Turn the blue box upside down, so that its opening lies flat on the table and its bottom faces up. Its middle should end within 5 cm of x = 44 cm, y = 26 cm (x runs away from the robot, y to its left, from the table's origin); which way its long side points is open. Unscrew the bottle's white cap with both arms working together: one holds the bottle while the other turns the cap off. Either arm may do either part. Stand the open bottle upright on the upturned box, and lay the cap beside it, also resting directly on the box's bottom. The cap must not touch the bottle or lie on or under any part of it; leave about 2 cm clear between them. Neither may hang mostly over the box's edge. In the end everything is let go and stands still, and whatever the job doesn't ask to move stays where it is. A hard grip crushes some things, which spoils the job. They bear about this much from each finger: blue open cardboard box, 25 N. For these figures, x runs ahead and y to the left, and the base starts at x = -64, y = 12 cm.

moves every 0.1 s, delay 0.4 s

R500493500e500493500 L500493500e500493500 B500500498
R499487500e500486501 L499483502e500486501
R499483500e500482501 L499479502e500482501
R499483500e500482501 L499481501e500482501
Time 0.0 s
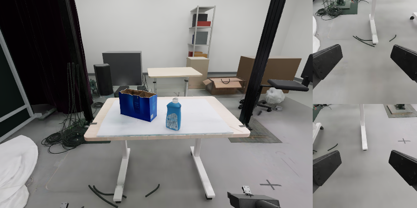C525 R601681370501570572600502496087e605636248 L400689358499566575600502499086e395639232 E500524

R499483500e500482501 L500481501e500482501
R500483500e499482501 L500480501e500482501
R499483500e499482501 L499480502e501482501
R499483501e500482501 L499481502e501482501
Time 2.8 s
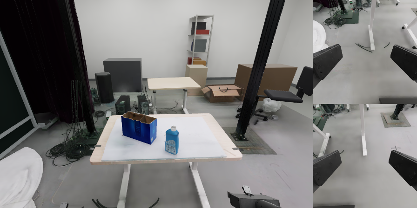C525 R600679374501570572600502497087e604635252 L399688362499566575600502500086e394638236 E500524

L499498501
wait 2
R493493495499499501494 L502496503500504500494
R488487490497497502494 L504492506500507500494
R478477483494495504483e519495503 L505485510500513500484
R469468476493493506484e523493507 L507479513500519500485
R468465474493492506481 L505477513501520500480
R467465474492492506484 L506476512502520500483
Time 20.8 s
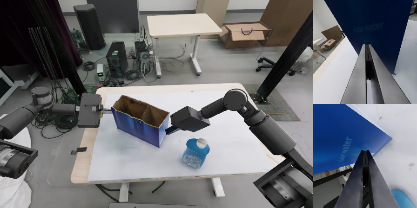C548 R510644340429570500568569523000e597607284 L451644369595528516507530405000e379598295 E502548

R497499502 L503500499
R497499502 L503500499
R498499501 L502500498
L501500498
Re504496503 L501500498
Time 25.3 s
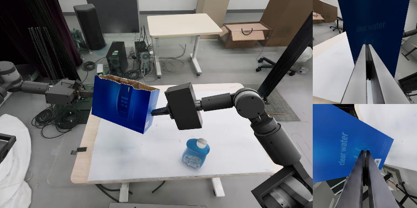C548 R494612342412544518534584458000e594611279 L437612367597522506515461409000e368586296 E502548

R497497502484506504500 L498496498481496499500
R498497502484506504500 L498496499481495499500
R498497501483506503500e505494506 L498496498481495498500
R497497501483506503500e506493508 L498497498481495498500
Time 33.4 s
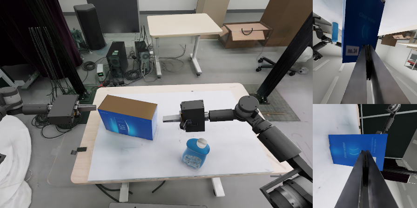C548 R506632349403524509476403504000e603611278 L428633366596519520477518596000e362590291 E502548

R500482500e500481500 L500482500e499483499
R500483500e500481500 L500482500e499482499
R500483500e499481500 L500482500e499482499
R500482500e499481500 L500482500e499482499
R500489500e500488500 L500489500e499489499
R500496500e500495500 L500496500e499496499
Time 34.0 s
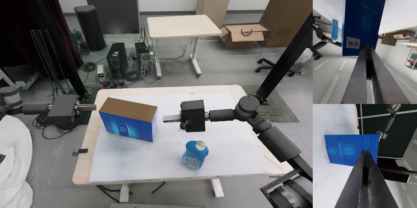C549 R506632344404525510476403504000e603612273 L428632361596519520477518596000e362591286 E502548

Re499499500 Le499499499
Re499499500 Le500500499
Re500499500 Le500500499
hold
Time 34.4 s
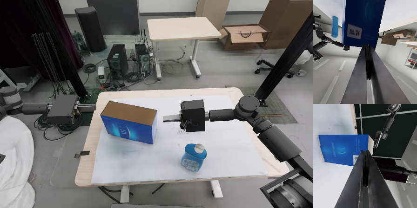C548 R511631345404525509476403504000e608612275 L432632362596519520476518596000e367590286 E502548

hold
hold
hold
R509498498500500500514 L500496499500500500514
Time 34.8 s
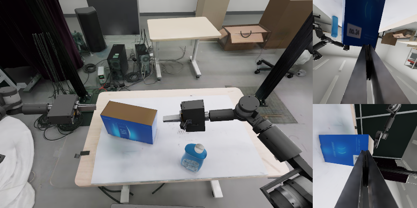C548 R511631345404525509475403504000e609612274 L432632362596519520476518596000e366590286 E502548

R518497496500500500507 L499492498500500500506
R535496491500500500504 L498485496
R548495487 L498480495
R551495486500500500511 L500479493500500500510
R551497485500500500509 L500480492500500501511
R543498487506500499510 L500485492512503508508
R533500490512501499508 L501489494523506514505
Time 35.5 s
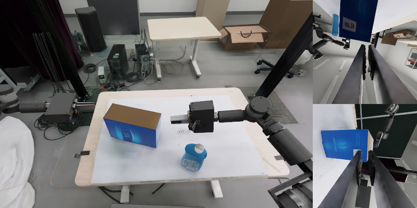C548 R522630342404525509475403503011e616613271 L432627361596519520476518596004e363590283 E502548

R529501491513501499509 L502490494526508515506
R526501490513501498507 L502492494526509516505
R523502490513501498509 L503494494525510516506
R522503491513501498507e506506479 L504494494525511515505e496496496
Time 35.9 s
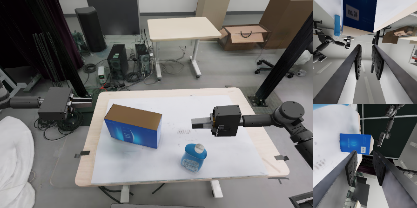C548 R542629337404525511475403497027e628614262 L433619358595524520479505598017e356587278 E502548

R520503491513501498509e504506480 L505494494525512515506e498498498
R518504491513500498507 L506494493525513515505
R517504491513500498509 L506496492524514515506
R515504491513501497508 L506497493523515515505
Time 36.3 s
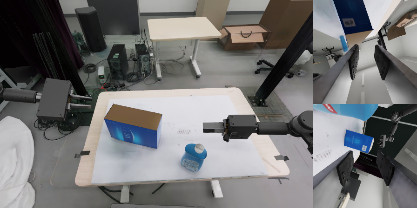C548 R552629333404524517472407477041e634616253 L434616355590539518497463593026e351583275 E502548

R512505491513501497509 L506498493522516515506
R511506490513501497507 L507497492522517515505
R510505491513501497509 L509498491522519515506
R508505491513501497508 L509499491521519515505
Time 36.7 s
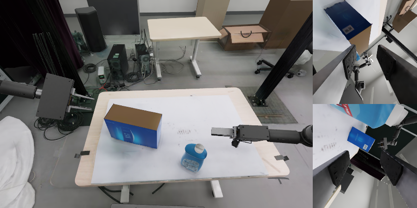C548 R560631329405523522469415458055e636618244 L437615352584552517526435571035e350581275 E502548

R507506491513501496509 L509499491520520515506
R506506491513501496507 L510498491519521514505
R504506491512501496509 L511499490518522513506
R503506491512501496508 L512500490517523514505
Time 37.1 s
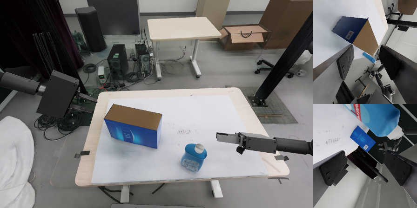C548 R564633324407522528465427442068e636620236 L440614348574565515558426535044e351577279 E502548

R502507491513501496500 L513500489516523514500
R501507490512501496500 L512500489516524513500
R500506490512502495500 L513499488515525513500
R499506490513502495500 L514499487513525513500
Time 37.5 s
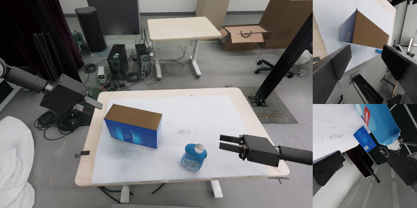C548 R567636321409522534460443429082e635621227 L445615343563576512577437492053e355574284 E502548

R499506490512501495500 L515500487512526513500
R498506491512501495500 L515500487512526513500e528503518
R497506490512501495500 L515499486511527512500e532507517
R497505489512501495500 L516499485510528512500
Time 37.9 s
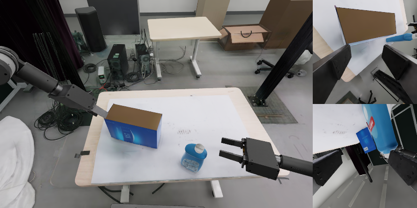C548 R567639317411521540455461420083e632622218 L451615338551586509577460450054e362572291 E502548

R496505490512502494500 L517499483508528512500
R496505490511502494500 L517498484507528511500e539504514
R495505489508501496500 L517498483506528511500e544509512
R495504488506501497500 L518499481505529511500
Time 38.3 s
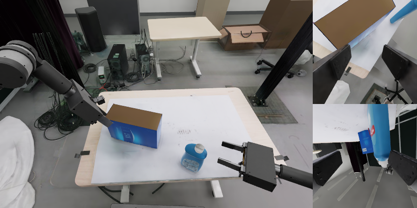C548 R566641312413520545451481415083e628623210 L457616331537593506554484417054e374572299 E502548

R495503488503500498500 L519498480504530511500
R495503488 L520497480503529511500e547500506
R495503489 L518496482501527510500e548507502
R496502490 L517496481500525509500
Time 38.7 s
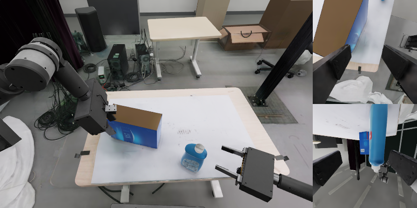C548 R564644308416519550449498414083e624622203 L464615324522597503514500401054e390572305 E502548

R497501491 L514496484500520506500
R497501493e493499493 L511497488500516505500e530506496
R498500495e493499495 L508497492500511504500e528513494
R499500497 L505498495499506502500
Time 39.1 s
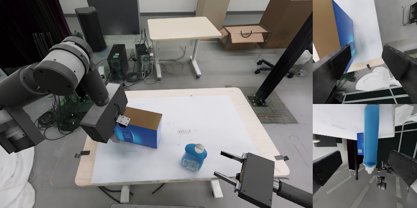C548 R562645302416519550449500414083e621621197 L473614315506600500466502406054e410571308 E502548

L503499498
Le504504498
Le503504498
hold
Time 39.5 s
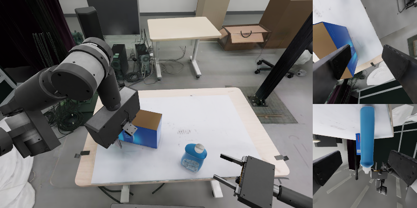C548 R562645300416519551448500414083e619621195 L476613311500600499450500413054e420572307 E502548

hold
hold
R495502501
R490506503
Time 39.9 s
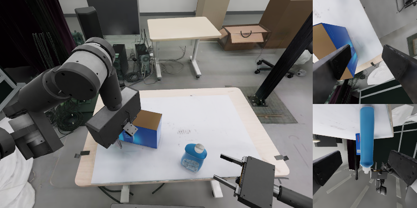C548 R562645300416519551448500414083e619621195 L477613311500600499449499414054e421573306 E502548

R483509507
R477511510
R475510512
R475508514
R476505514
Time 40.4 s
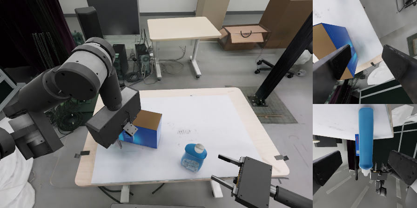C548 R559647301416519551448500414083e617622196 L477613311500600499449499414054e421573306 E502548

R477504514
R481504512
R484503510
R487502508
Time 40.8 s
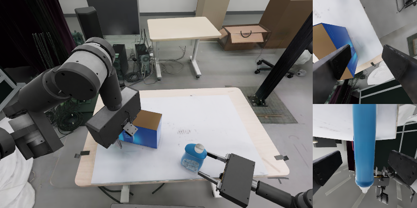C548 R547652307416519551448501414083e611625201 L477613311500600499449499414054e421573306 E502548

R490502506
R493501504
R495500503
R498500501500500500493
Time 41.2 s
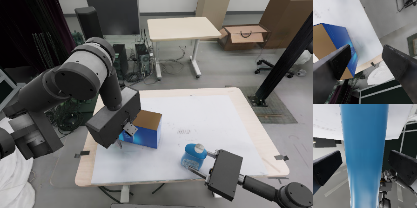C548 R540653311416519551448501414083e607627206 L477613311500600499449499414054e421573306 E502548

R500499500500500500493
R500499500500500500486
R500500500500500500486
R500500500500500500486
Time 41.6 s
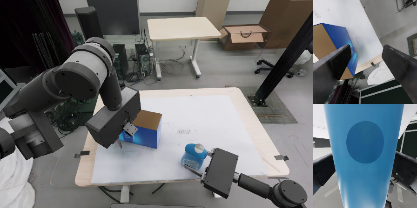C548 R538654313416519551448501414082e606627207 L477613311500600499449499414054e421573306 E502548

R500499500500500500486
R500499500500500500486
R500499500500500500486
R500500500500500500486
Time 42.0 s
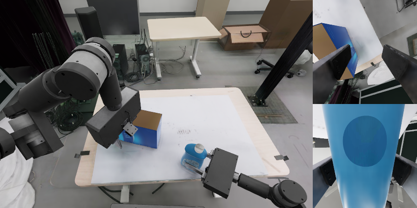C548 R538654313416519551448500414063e606627207 L477613311500600499449499414054e421573306 E502548

R500500500500500500486
R500499500500500500486
R500499500500500500486
R500500500500500500493
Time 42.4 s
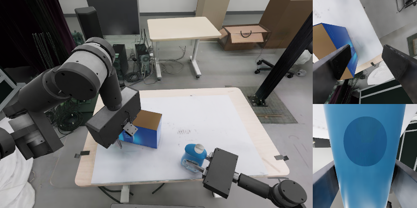C548 R538654313416519551448500414044e606627207 L477613311500600499449499414054e421573306 E502548

R500500500500500500493
R500499500500500500493
hold
hold
